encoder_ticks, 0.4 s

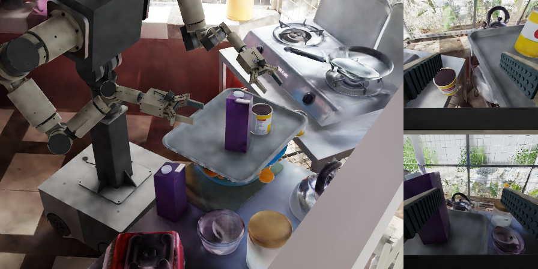R joints 137 -95 42 98 -35 -58 -132, 630 -215 339, 98 20 -4, 20 -98 0, 75. L joints -119 -90 137 -107 21 62 -35, 681 223 202, 86 -29 -42, -32 -95 0, 75. Base. Camera 1343 -1303 1326, -42 65 -63, 84 54 0
3604,965,2520,3163,1651,1386,541,75,698,1028,3611,829,2286,2755,1654,75,0,0,2048

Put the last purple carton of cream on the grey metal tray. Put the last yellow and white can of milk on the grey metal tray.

3577,984,2526,3184,1640,1392,544,75,707,1039,3595,838,2288,2734,1651,76,0,0,2048
